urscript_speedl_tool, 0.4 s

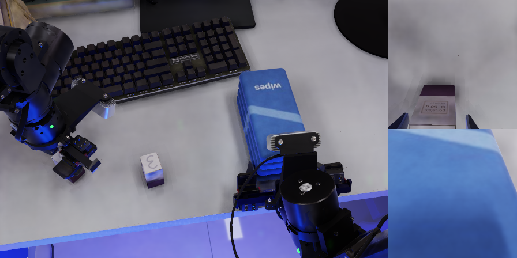R 136 596 319, -11 48 87, 99 0 13, 86. L -197 566 313, 4 100 5, 79 0 -61, 49. Camera 611, 0 84 55, 100 0 0

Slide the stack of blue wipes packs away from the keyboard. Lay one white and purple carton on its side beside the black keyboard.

speedl(in_tool([0.005, 0.000, 0.017, -0.02, 0.01, 0.00]), a=5) # right
rq_move(45) # right
speedl(in_tool([-0.001, -0.001, 0.007, -0.01, 0.00, -0.02]), a=5) # left
rq_move(164) # left
